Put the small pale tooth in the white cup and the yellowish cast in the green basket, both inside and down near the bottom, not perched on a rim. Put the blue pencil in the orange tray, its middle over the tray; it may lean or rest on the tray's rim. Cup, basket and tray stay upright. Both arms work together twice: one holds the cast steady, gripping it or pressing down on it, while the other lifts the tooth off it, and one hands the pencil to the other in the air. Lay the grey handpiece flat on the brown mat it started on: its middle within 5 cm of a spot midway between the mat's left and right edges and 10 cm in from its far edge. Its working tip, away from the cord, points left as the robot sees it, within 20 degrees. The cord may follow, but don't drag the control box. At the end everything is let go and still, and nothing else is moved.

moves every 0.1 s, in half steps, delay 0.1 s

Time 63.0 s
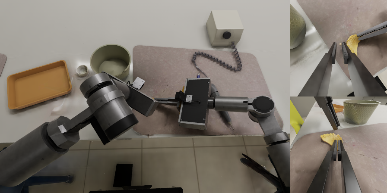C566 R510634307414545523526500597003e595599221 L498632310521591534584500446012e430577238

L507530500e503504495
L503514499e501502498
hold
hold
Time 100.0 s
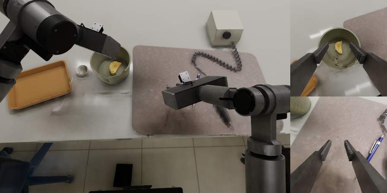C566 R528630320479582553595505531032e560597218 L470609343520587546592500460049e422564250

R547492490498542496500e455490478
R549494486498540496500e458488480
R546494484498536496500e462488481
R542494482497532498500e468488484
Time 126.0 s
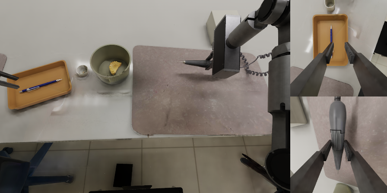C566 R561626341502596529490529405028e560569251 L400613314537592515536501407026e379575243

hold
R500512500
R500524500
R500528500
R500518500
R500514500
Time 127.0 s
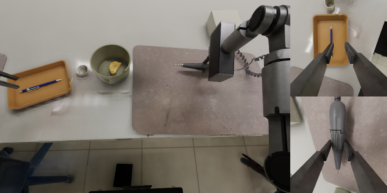C566 R560633342502595530490530405028e560570250 L400613314537592515536501407026e379575243

R500514500
R498508499500500500514
R500502500500500500514
R500500500500500500507
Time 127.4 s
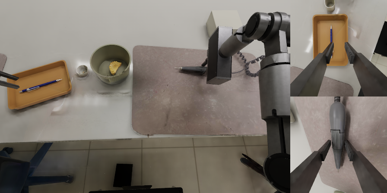C566 R560636341502596529490530405037e561571249 L400613314537592515536501407026e379575243

hold
hold
hold
R500476500
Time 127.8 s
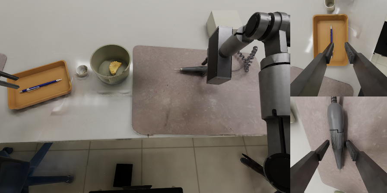C566 R560636341502596530490530405041e560571249 L400613314537592515536501407026e379575243

R500450500
R503436476
R506430449
R509430442
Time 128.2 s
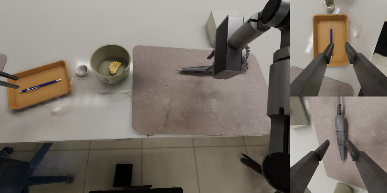C566 R562623339503595531489531406041e558570249 L400613314537592515536501407026e379575243

R507440433
R507448448
R504464460
R501484479
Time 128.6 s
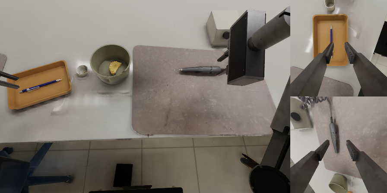C566 R563611327503595531489531406041e554573245 L400613314537592515536501407026e379575243

R500498496
hold
hold
hold
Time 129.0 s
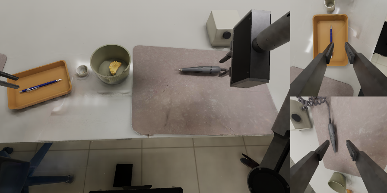C566 R564610325502595531489531405041e554574244 L400613314537592515536501407026e379575243

hold
hold
hold
hold
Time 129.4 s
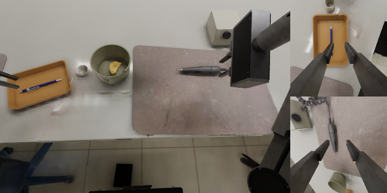C566 R564610325502595531489531405041e554574244 L400613314537592515536501407026e379575243

hold
hold
hold
hold
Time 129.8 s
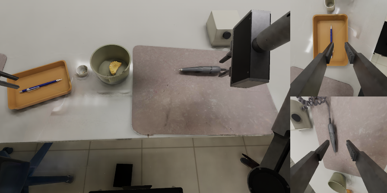C566 R564610325502595531489531405041e554574244 L400613314537592515536501407026e379575243

hold
hold
hold
hold
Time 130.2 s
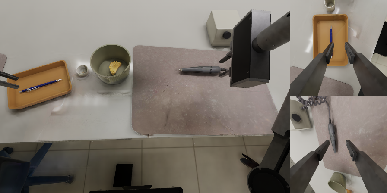C566 R564610325502595531489531405041e554574244 L400613314537592515536501407026e379575243

done
